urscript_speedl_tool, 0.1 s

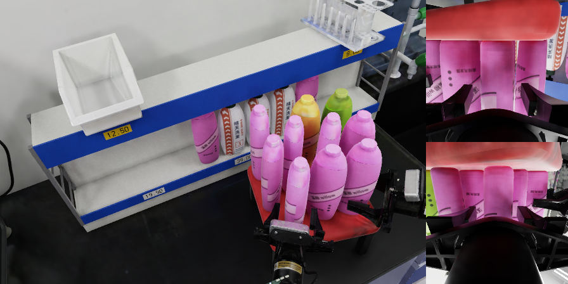R 265 687 482, -91 6 40, -40 0 -92, 67. L 116 684 435, 25 4 97, -97 -1 25, 68. Camera 905, -7 71 70, 100 10 0

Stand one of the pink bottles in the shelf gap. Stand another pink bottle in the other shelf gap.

speedl(in_tool([0.012, -0.001, 0.008, 0.01, 0.03, 0.00]), a=5) # right
rq_move(153) # right
speedl(in_tool([0.012, -0.004, 0.010, -0.01, 0.04, 0.01]), a=5) # left
rq_move(155) # left
